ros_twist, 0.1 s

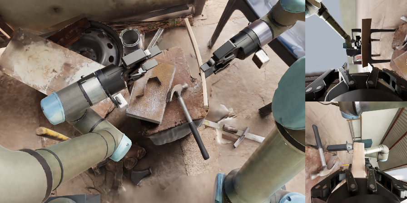R 413 -163 218, -48 87 -8, 3 11 99, 49. L 447 -24 279, 44 -89 -9, 1 10 -99, 75. Camera 150 -12 911, 26 1 -97, -8 -100 -3

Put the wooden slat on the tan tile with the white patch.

right_twist: {linear: {x: 0.075, y: 0.077, z: 0.108}, angular: {x: 0.27, y: -0.06, z: 0.11}}
right_gripper: {position: 0.009}
left_twist: {linear: {x: 0.012, y: -0.078, z: -0.031}, angular: {x: -0.24, y: 0.00, z: -0.05}}
left_gripper: {position: 0.075}
